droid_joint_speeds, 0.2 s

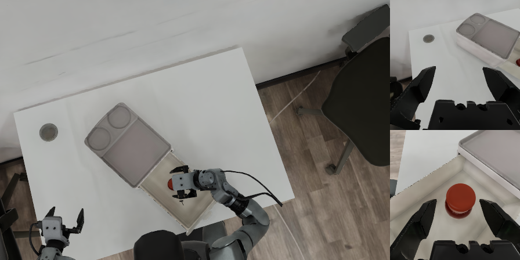R joints -27 -38 20 -26 6 40 63, 226 -36 72, 10 77 -64, 99 -14 -2, 72. L joints -6 49 55 -42 1 85 -82, 223 290 183, 78 -27 -57, -32 -95 1, 82. Camera 174 -109 1328, 17 -3 -99, -25 -97 -1

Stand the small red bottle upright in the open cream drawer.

[0.00, 0.00, 0.00, 0.00, 0.00, 0.00, 0.00, 0.10, 0.00, 0.00, 0.00, 0.00, 0.00, 0.00, 0.00, 0.00]
